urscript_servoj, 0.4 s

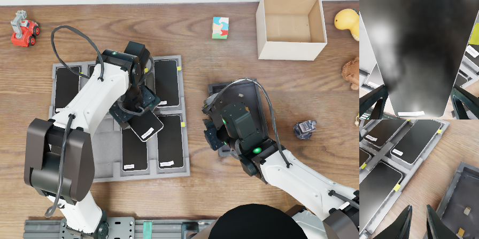R joints 32 78 31 4 -4 0, 293 -54 87, 58 44 -69, 57 -82 -5, 19. L joints -18 108 81 -68 5 -57, 305 141 89, -11 -6 -99, 64 -76 -3, 76. Camera 18 15 885, 33 1 -94, 0 -100 -2
servoj([0.5657, 1.3642, 0.5334, 0.0765, -0.0750, 0.0064]) # right
rq_move(202) # right
servoj([-0.3135, 1.8814, 1.4103, -1.1932, 0.0919, -0.9911]) # left
rq_move(44) # left

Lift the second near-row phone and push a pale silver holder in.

servoj([0.5827, 1.3324, 0.4617, 0.0671, 0.1543, 0.2028]) # right
rq_move(200) # right
servoj([-0.1753, 1.7466, 1.1898, -1.1488, 0.0436, -0.5561]) # left
rq_move(87) # left
